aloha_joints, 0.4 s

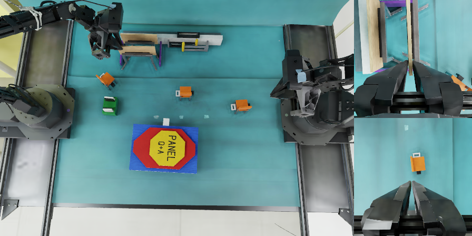R joints -10 -52 49 4 65 -9, 16 -271 221, 1 48 -88, 100 -2 0, 0. L joints 52 -8 39 -33 45 74, 213 198 122, -2 -48 -88, -100 3 1, 5. Camera -205 1 869, 22 0 -97, 2 -100 0
[0.910, -0.141, 0.678, -0.584, 0.785, 1.287, 0.07, -0.167, -0.906, 0.851, 0.078, 1.132, -0.157, 0.00]

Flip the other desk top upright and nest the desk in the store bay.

[0.928, -0.060, 0.665, -0.620, 0.740, 1.368, 0.00, -0.167, -0.906, 0.851, 0.078, 1.132, -0.157, 0.00]
